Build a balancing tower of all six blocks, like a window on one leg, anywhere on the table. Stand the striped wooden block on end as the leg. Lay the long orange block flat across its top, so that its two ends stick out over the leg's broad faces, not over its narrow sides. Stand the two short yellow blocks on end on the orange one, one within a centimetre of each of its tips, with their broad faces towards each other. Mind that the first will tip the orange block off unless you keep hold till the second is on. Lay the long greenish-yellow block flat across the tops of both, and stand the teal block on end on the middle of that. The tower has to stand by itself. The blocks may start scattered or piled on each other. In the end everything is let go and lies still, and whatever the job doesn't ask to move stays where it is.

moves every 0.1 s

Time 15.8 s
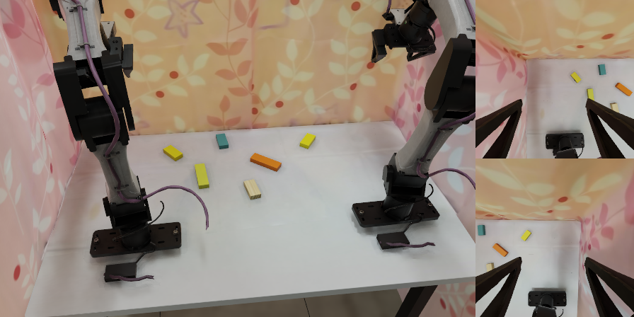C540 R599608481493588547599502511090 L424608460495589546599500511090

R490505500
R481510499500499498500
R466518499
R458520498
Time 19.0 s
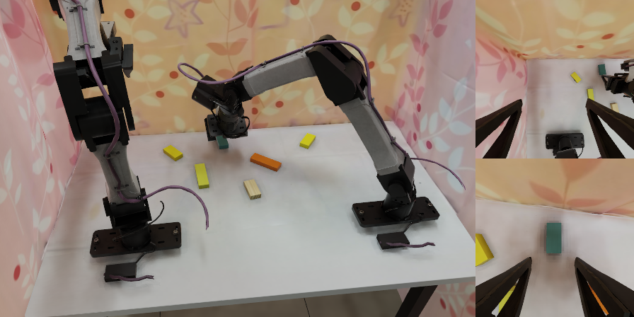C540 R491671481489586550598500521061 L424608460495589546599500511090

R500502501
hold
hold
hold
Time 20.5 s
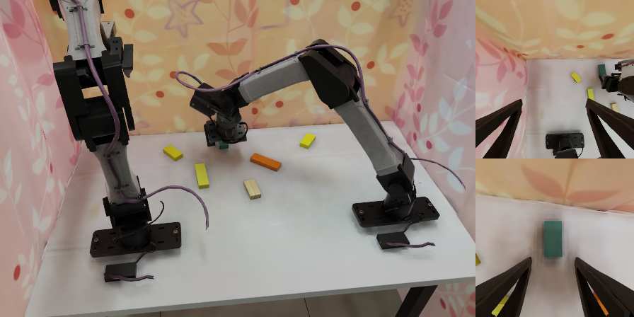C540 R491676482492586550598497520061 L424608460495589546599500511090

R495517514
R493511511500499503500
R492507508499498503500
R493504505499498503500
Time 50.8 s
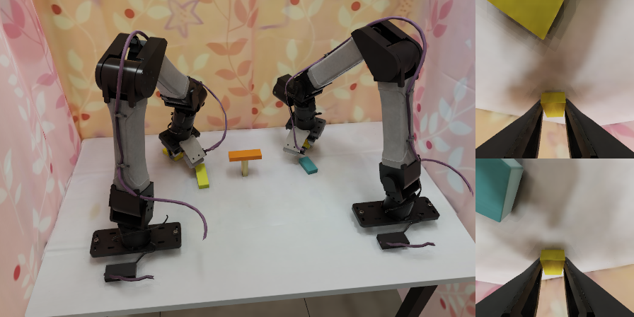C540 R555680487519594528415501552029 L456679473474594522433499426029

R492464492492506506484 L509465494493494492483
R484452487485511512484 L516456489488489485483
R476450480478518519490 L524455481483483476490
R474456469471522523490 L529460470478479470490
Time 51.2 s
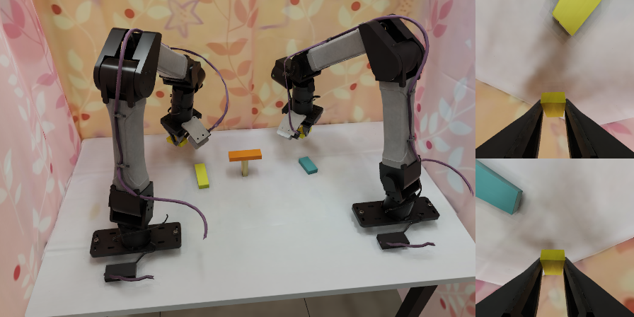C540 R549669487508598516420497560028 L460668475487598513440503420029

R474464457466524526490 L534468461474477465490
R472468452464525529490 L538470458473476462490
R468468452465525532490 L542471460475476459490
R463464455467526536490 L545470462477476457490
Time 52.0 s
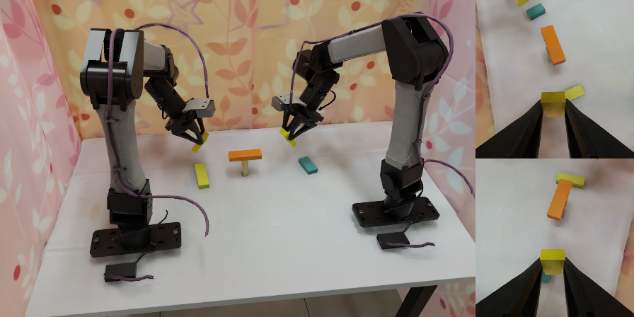C540 R534656463445579473459503591028 L479654459561579489484499401029

R457457482487522541490 L542463485496480458490
R459458487490520540490 L539465491498481460490
R460460492493516537490 L534469496501484464490
R461463494495514534490 L531472498502486468490
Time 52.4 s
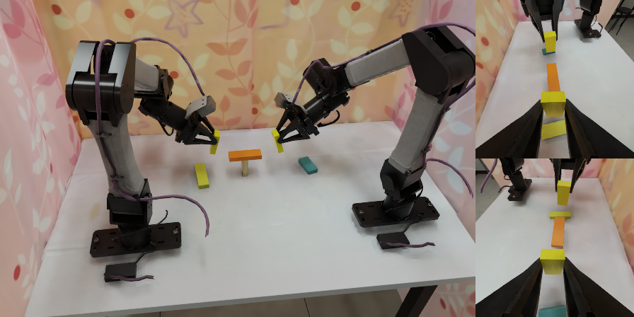C540 R526653456419556480480505598028 L488649454584554502505497400029

R463468499498510529490 L530478501504490473490
R466472502501508525490 L529483503504493478490
R471474506503505520490 L524486505504496484490
R477478507504503515490 L518488507505498489490
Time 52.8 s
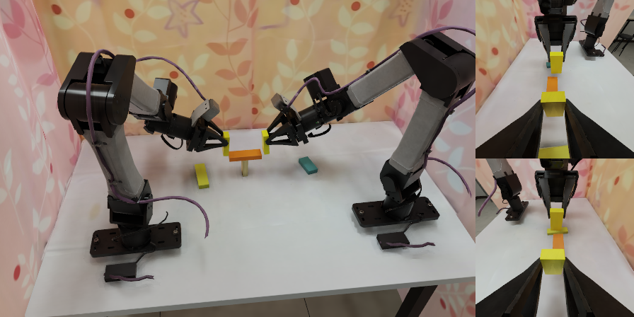C540 R519651454410540486487506599028 L494649453591540511514495401029

R484482507504501511490 L512486506505500492490
R490485505503501508490 L508488502504501494490
R493487503503500506490 L506491498502502495490
R494489502502500504490 L506494495501502496490
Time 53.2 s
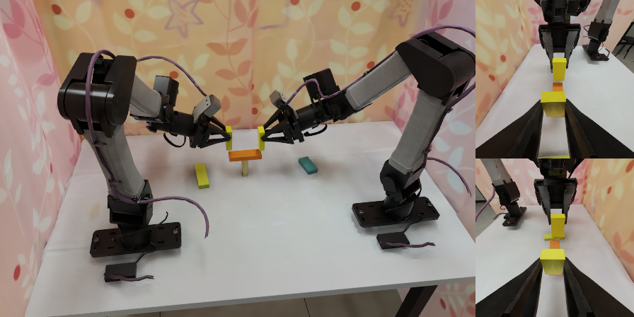C540 R517649455408536488489504599028 L495647456592537514516498401029

R495490501502499504490 L505495494501503497490
R495490501502499504490 L505496493501503497490
R496491501502499503490 L504495495501503497490
R497493501502499503490 L503496496
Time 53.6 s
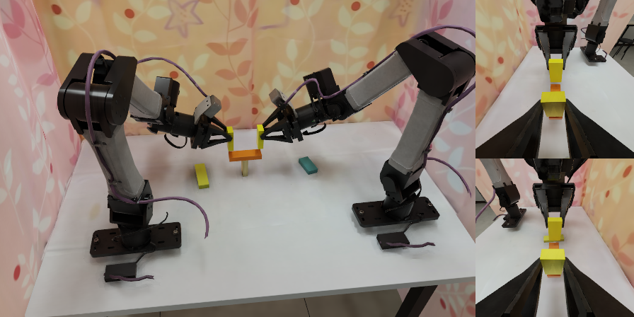C540 R516648455407535489489503599028 L496647455593535512514497401028

R498494500 L502496498
R498495500 L501498499
R499497500
R499498500
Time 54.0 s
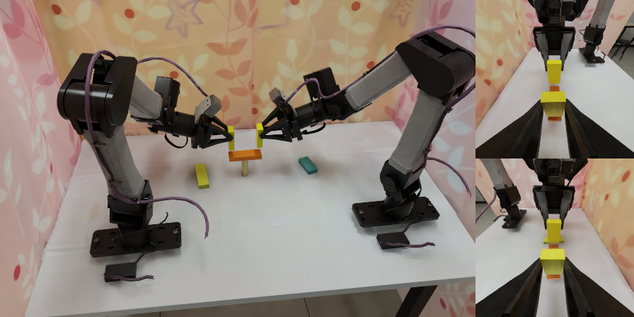C540 R515647455406533488488502599028 L497646454593534511513498401028

hold
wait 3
R500501501 L500502500
R500502501 L500503500
R500505500 L500506500
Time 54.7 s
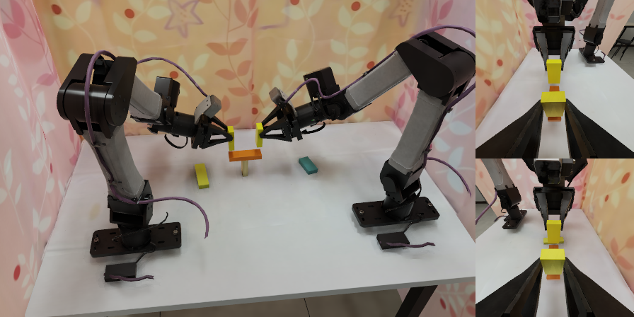C540 R515647455406533488488501599028 L497646454594534511513498401028

R500508500 L500507500
R501511499 L500509500
R501514498 L501511501
R502512498 L501510501
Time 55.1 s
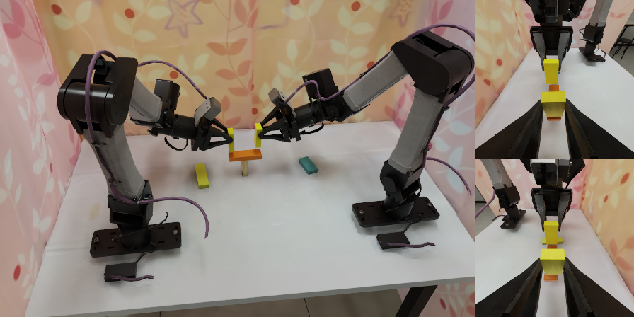C540 R515648456406532488488500599028 L497648453594533512513499401028

R503514496 L501510501
R503513496 L500509502
R504514496 L500510502
R504515496 L500511501
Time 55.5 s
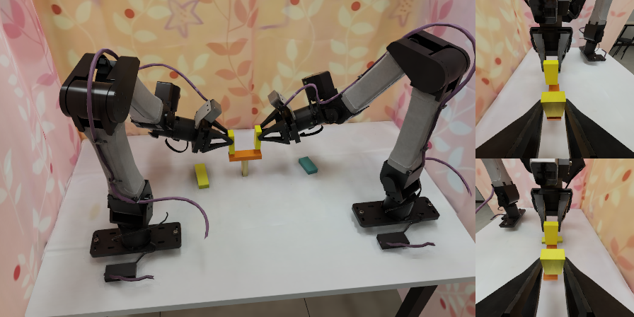C540 R514650456406532488488500599028 L497649454594533512513499401028

R504514495 L500510501
R504513496 L500509501
R503511496 L500508501
R503510496 L500507501
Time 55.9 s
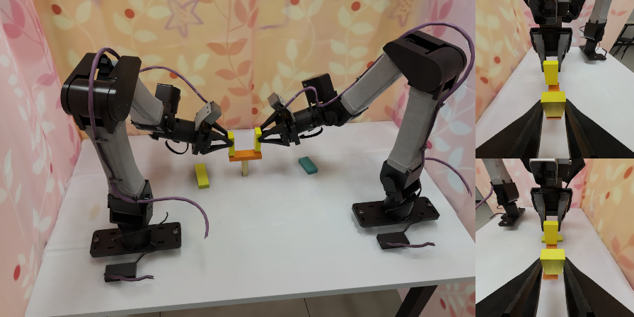C540 R514651456406532489488500599028 L497650453594533512513500401028

R504510496 L500507501
R504510495498500498490 L500506501
R504510495497500498490 L500506501
R504510495497500498490 L500505501
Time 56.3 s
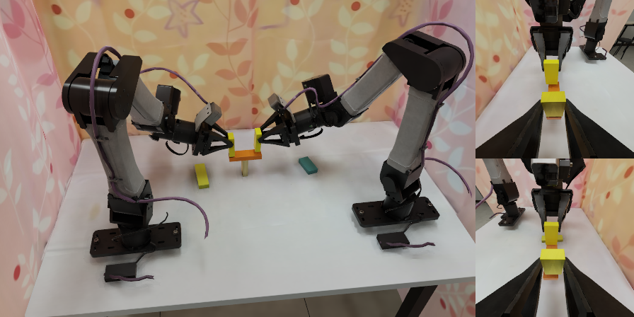C540 R515652456406532488488500599028 L497652454594533511513499401028

R503508496498500498490 L500503501
R502504498
hold
hold
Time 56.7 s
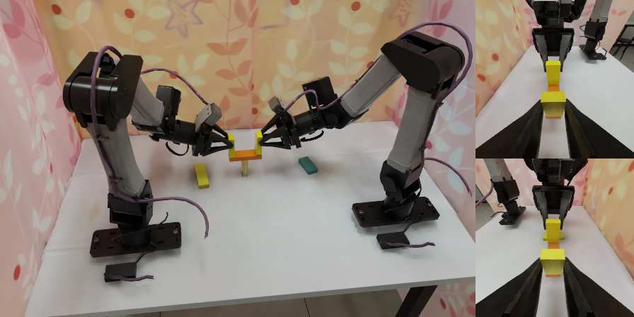C540 R515653455406533488488501599028 L497652454594533511513498401028

R501501499500500499539 L500500501500500500538
R501501500500500499539 L500500501500500500538
R510496501500500499526 L490495499500499500526
R520491502 L480490498
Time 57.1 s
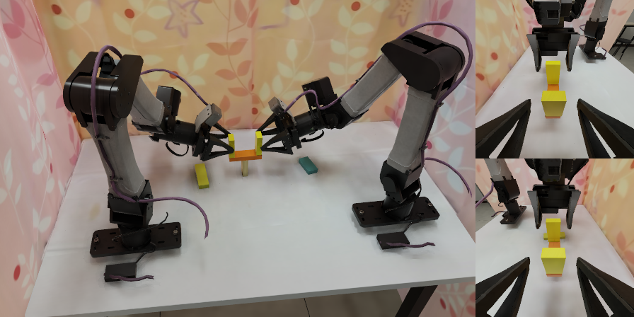C540 R516654455407534487488503599066 L496653453593534511513497401065

R532487506501506492500 L467486496500492506500
R541486508502512486500 L458482495500486511500
R539497507500519475500 L460489493497478518500
R535510510498525467500 L463502494492470523500
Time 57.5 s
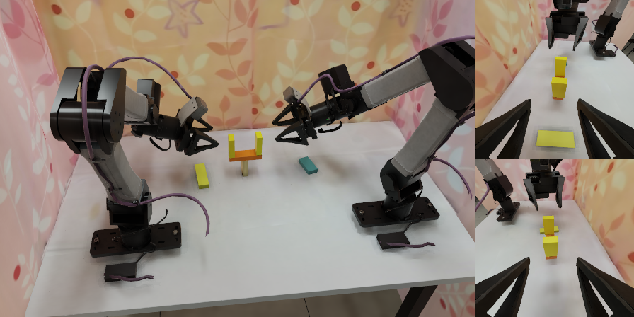C540 R526648457410544500500500600066 L485646453586542527529502404065

R530521513494530460500 L467516494485464526500
R529526514492533457500 L467526495479459527500
R531526516489536457500 L469529497475456526500
R534523519488539457500 L467530499474453525500
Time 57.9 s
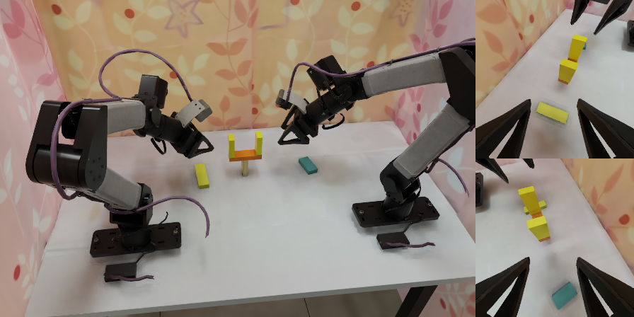C540 R531652459434574515526503597066 L480651450562567542557498418065

R536523519485540458500 L468526502474451524500
R537522516483540459500 L470517506476450523500
R538519513480539461500 L475512508476450521500
R538516510479538463500 L479511506476449518500
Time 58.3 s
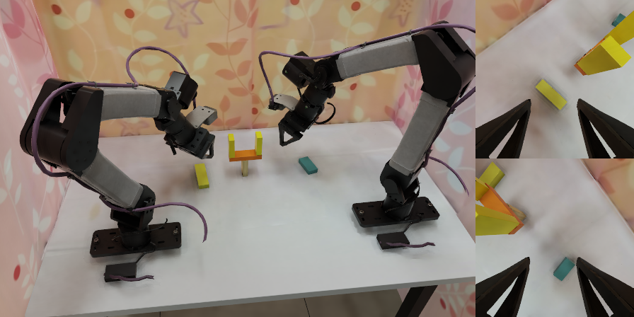C540 R536658464467593516555504584066 L477657450532586539582495443065

R536513506477535467495 L482511503476452515500
R536511503476533469495 L486508501477454512500
R535509500476530473500 L489507499479459509496
R533507498477527476500 L492507496480463508500
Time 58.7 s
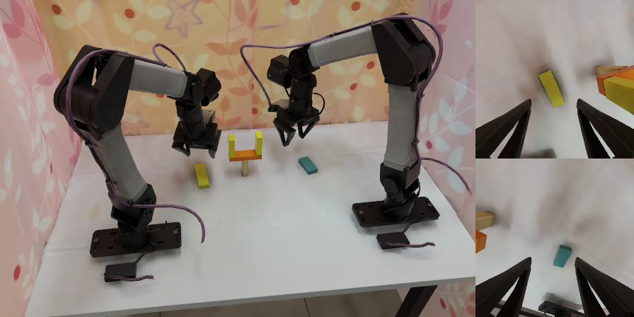C540 R541664468498600496581504559062 L476663452507598521599496487063

R529506495479523480500 L493507494482468506500
R525505494480520483500 L494507494483472504500
R521506492482516487500 L494508493486478503500
R518507491484514489500 L495509493488481501500
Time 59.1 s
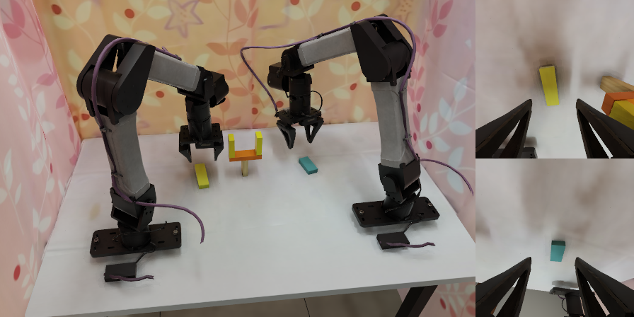C540 R546669469509597478591501542062 L477667451501600506599498512062

R515506490488509492500 L494509495492487501500
R511505491492505494500 L493507497495491502500
R508500493495503495500 L494503499497495502500
R508499494496502495500 L494501500498496502500
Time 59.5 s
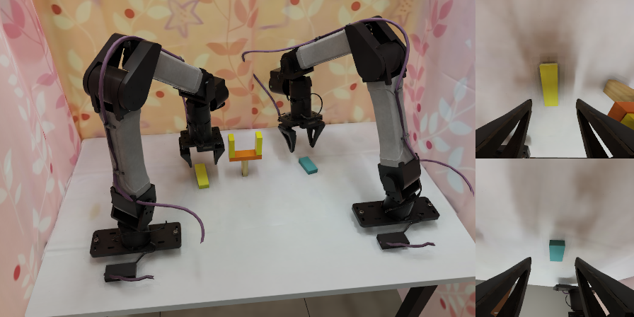C540 R547671468510596472593501537062 L477670450501600501598499519062

R509499495496502495500 L494499500499497502500
R509499495496501495500 L493499500499498502500
R509498495497501496500 L493498500499498502500
R509498495497501496500 L493499499499498502500
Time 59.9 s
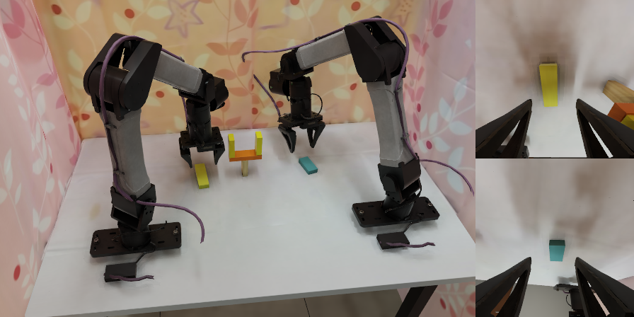C540 R548671467510595471593501536062 L477670451502600501598498521062

R508498496497501496500 L493499499
R507499497498500496500 L495499498
R505499498 L496499498
R502499501 L497499499
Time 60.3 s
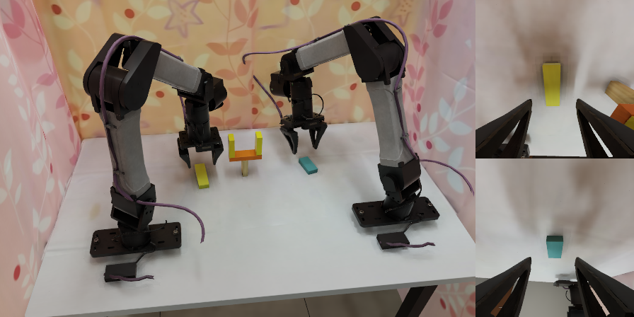C540 R549671466513594468593500536062 L476670450501600500598499522062

R501499502 L498499500
R500499502 L499499501
R499499502 L499499501
R499499502 L500499502
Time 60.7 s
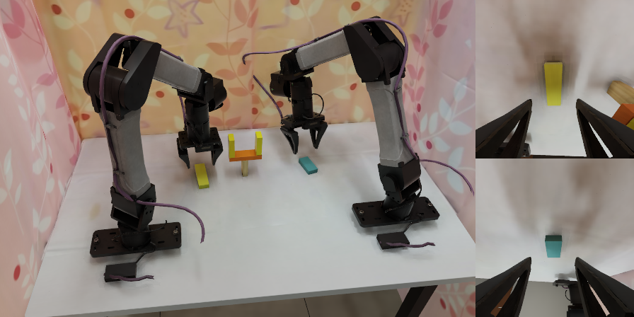C540 R550670466513594468593499536062 L476670450500600500598500522062

R499499502 L500499502
L500499501
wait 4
L501504501
L500510501
L500518501
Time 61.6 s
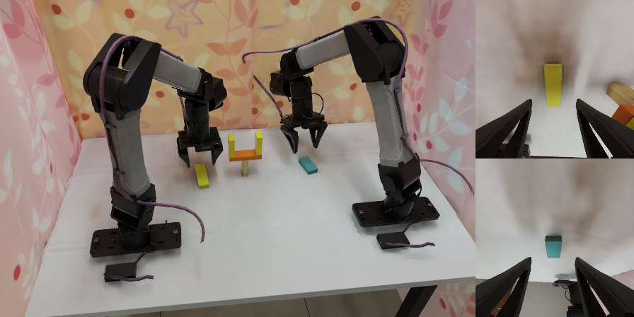C540 R550670466513594469593499536062 L476670451500600501598499522062

L500526500
L498529497
L499527498
L499521499
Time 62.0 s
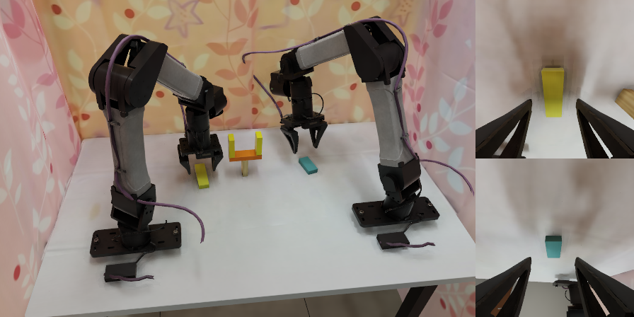C540 R550670466513594469593499536062 L476676451500600500598500522062

L500517500
L499513498
L499510497
L498509495
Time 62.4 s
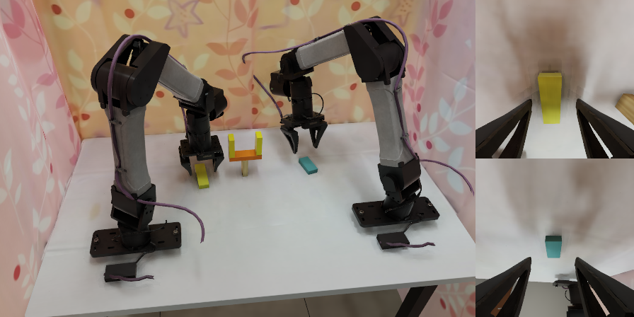C540 R550670466513594469593499536062 L476678452501600502598499522062

L497509495
L497509494
L497509494
L497507495
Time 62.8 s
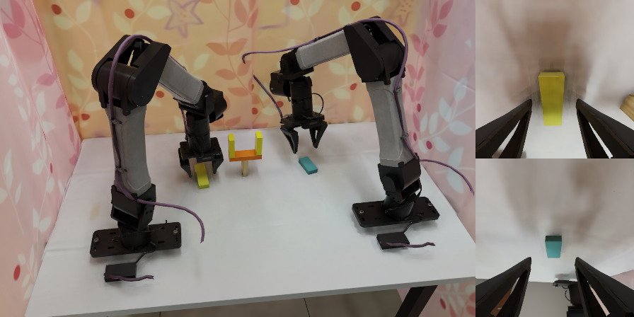C540 R550670466513594469593499536062 L476679451500600501598500522062

L499504497
hold
hold
hold
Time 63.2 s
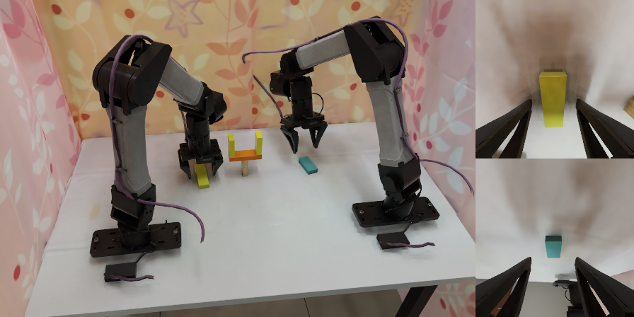C540 R550670466513594469593499536062 L475680451500600500598500522062

hold
L500500500500500500460
L500500500500500500460
L499490499500500500469
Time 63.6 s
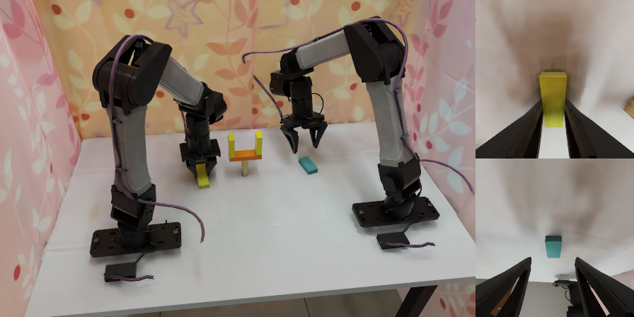C540 R550670466513594469593499536062 L475680451500600500598500522028

L497480499500500501484
L496463499500501501484
L498447502501502500484
L506431505502506499490
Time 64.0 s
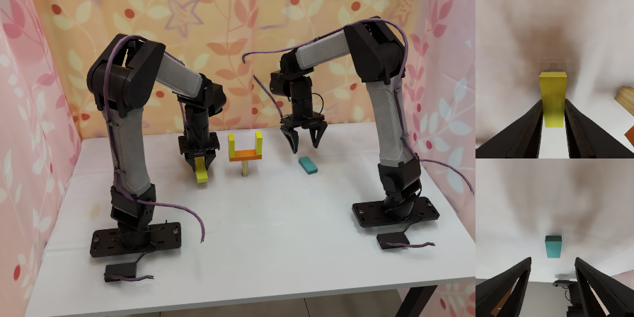C540 R550670466513594469593499536062 L475671451500600500598500521028

L512424502501510500490
L521424498499515501490
L527426494497520502490
L528438491496530502490
